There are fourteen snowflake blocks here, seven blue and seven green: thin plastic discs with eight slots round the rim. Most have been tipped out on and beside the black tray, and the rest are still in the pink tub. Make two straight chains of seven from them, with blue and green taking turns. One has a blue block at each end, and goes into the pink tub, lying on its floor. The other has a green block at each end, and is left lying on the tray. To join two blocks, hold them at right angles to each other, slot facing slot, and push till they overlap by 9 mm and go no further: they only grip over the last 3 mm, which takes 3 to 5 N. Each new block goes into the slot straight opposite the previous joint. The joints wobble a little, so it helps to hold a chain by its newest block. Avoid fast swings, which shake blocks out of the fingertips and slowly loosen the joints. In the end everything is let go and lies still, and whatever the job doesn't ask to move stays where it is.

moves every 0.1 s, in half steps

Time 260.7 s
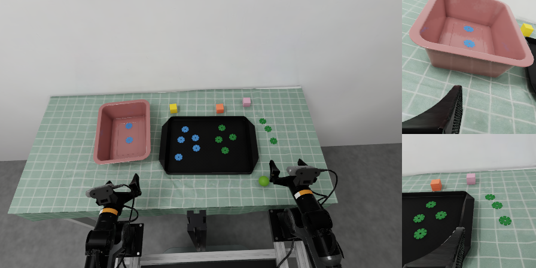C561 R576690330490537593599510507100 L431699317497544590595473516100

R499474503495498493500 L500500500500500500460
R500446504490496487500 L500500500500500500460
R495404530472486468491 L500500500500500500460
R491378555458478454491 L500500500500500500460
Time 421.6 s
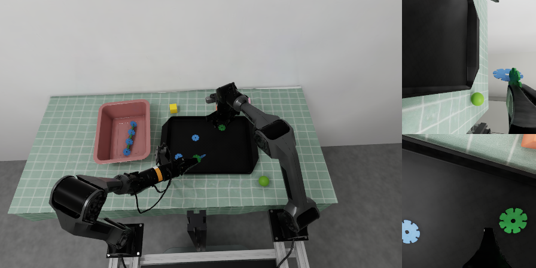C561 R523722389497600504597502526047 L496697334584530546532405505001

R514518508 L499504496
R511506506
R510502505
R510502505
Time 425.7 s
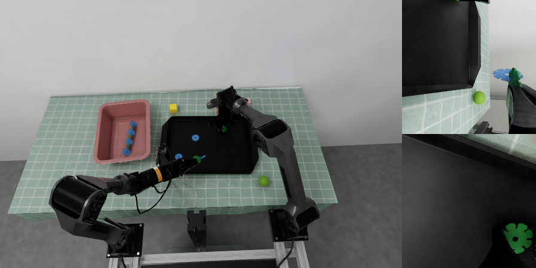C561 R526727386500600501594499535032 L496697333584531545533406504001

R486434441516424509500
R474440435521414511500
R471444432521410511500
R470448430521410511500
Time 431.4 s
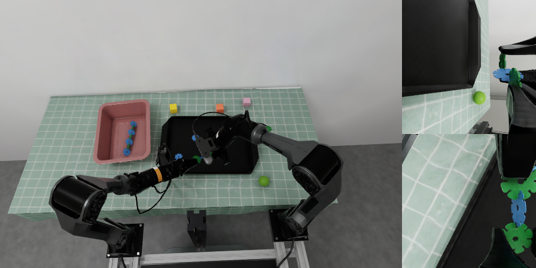C561 R508701341465594500456484589032 L496697333584531545533406504001

R497500497
hold
hold
hold
R495498498
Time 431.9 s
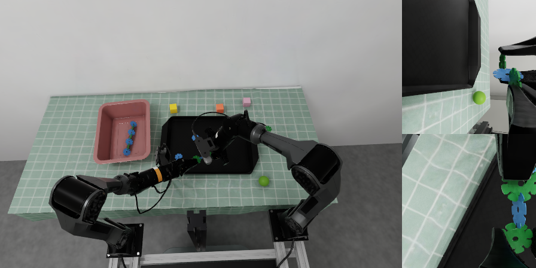C561 R507701340465594499456485589032 L496697333584531545533406504001

R490496495
R487496494
R489496494
R486494492
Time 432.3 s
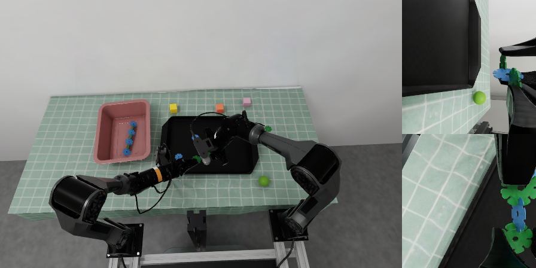C561 R506701340466594499456485589032 L496697333584531545533406504001

R486494492
R486494492
R489494494
R489494494
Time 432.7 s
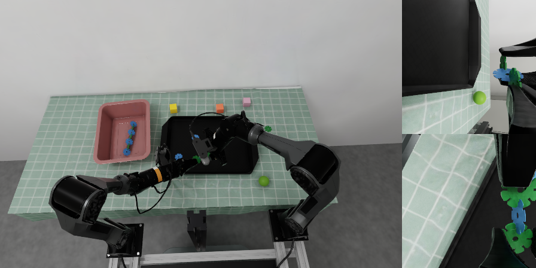C561 R506701340467594500456485589032 L496698333584531545533406504001

R489494494
R489494494
R490494495
R490496495
R491496495
R491496495
R496496495
R499498498
R499498498499498503517
R499498496499500503517
R502498499501500502510
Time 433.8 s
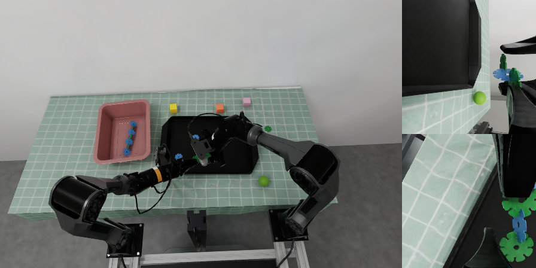C561 R504700338465594498456485589047 L495698333583531545533406504001

R509500507
R514502509
R515502511
R538496521
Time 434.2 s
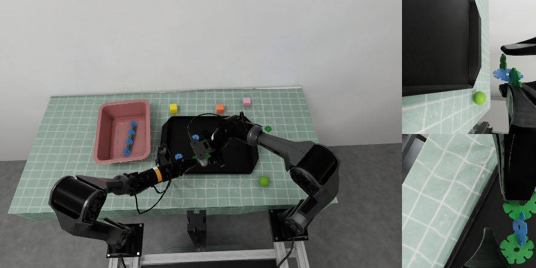C561 R504700338465594498456485588047 L495697333583531545533406504001

R564490531
R552492523 L496498495516506509500
R531498507 L492496490535512518500
R514504497 L488494481560524532500
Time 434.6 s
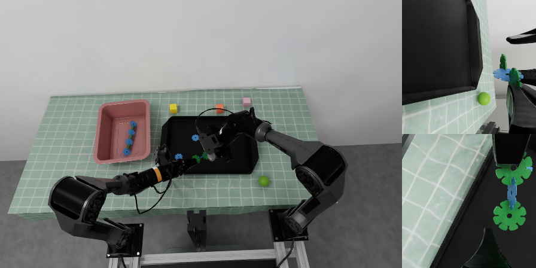C561 R510698343465593501456483588047 L495697334583531546539408493001

R509504494 L483492472578530540500
R507504497 L481490467586534544500
R507504497 L480490465590536544500
R501510514496506495500 L480490465591536546500
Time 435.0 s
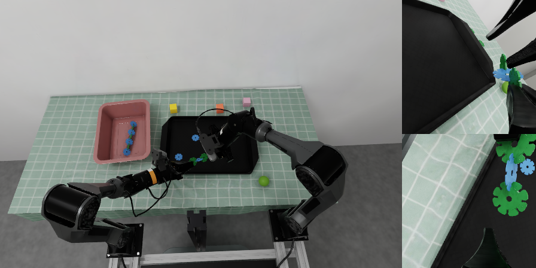C561 R511699342465594500456484588047 L492695330584530545552435445001

R494516534495512493500 L482490464591536546500
R459530555494528490500 L482490464589536547500
R430542568493540483500 L482492464589536547500
R405550559492548480500 L485494467576532541500
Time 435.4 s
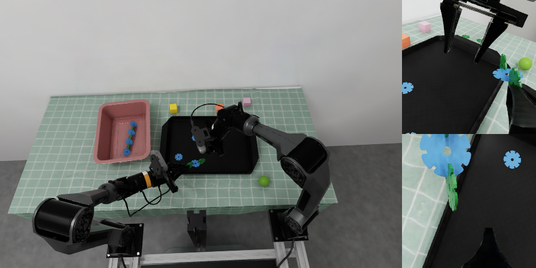C561 R504703351471596502469489595047 L489693326585530543548486414001

R392552542491550478500 L486496471565528535500
R387558519491552478500 L491500478538518520500
R387560503491552478500 L496502484516510509500
R403564489493546481500 L499502487
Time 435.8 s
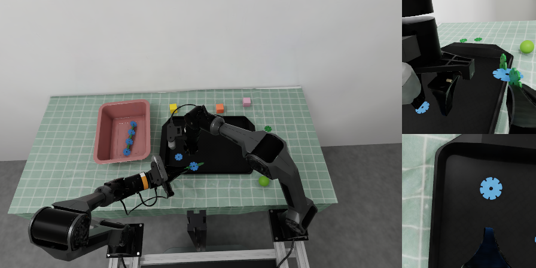C561 R484712354483598503496497600047 L488692324586531541540512409001

R419564480495540483500 L500502489
R448556482497526488500 L501500491
R470546488501514491500 L501500491
R486528497503506497500 L499500492
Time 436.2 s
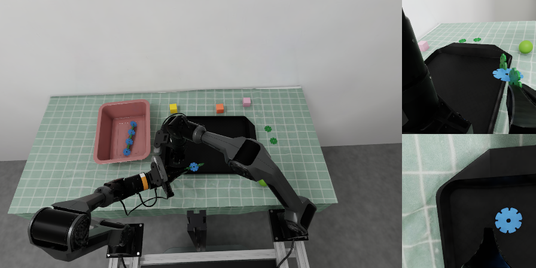C561 R476721350490600502510499600047 L488692323586530541539512409001

R493514503 L500502494
R493506505
R493504505
R493504505
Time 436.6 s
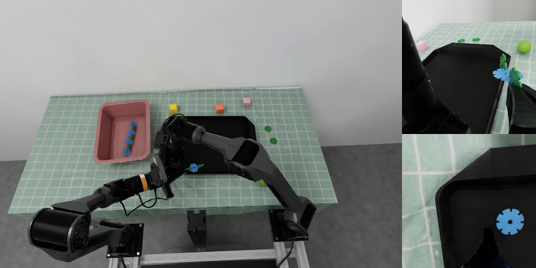C561 R476722350491600502510499599047 L488692322586530541539512409001

R493504505
R493504505
R495504504
R496502501
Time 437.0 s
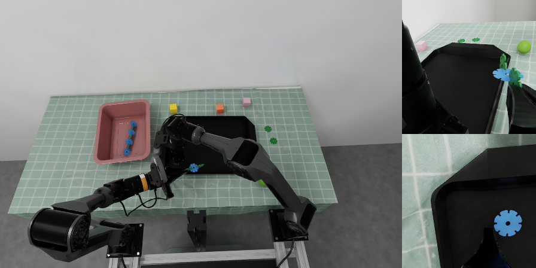C561 R476722351491600503510498599047 L488692322586530541539512409001

hold
hold
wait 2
R500502500497514499494
R500506500497526499494
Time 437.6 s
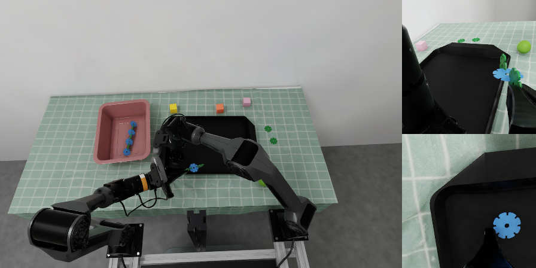C561 R475722352490599504514498599044 L488692322586530541539512409001

R502508499495542498500
R504512499494552496500
R506514498494556496500
R507514497493558494500
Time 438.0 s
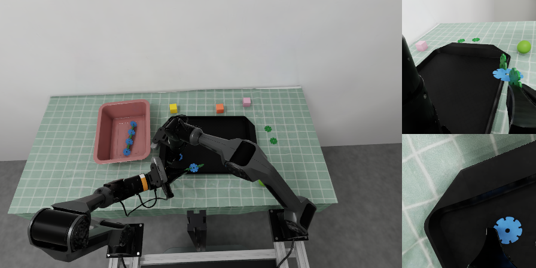C561 R474724352492600505541499591042 L488692322586530541539512409001

R507514497493558494500
R507514497493560494500
R509512496493560494500
R509512496493558494500
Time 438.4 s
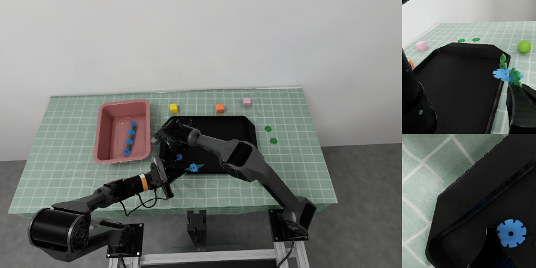C561 R474726353495600505569500572042 L488692322586530541539512409001

R509512496493540494500
R509512496496520495500
R509520496497506497500
R507528497
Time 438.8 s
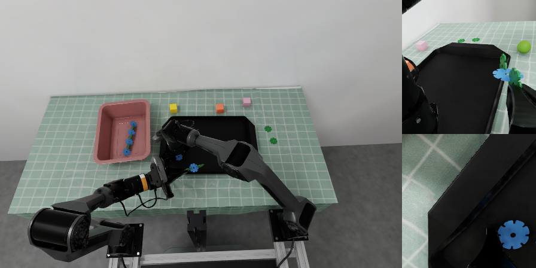C561 R475728353496600504578500563042 L488692322586530541539512409001

R509530496
R507528495
R507522495
R507522495
R507522495
R507522495
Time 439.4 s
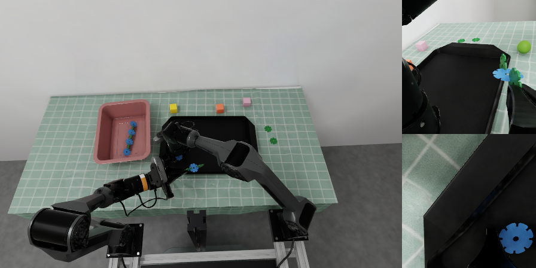C561 R475730352497600504578500563042 L488692322586530541539512409001

R507522495499500496483
R507522495499500496483
R509522494497500497491
R509520494496500495494
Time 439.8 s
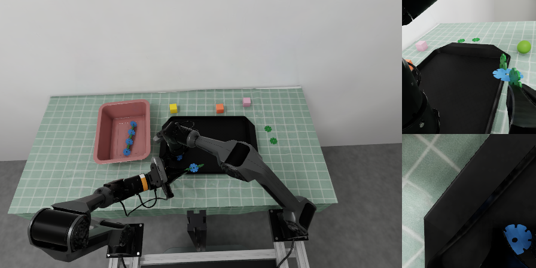C561 R474730353496600505578500563031 L488692322586530541539512409001

R509520494496500495494
R508520493496500495494
R508520493496500495504
R508520493
R508520493
R508520493
R508520493
R508520493
R508520493
R508520493
R508498493
R509476494
R517464504502490499500
R524452518507480506500
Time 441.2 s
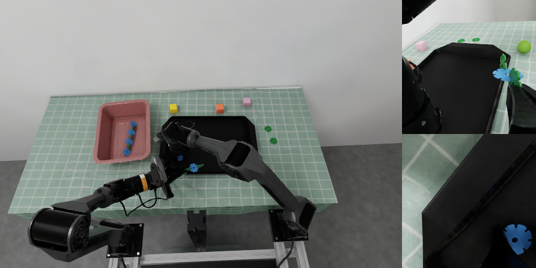C561 R476729352497600504576500565031 L488692322586530541539512409001

R542442537515460511500
R555434558522446517500
R573432561525432520500
R586432554527422520500
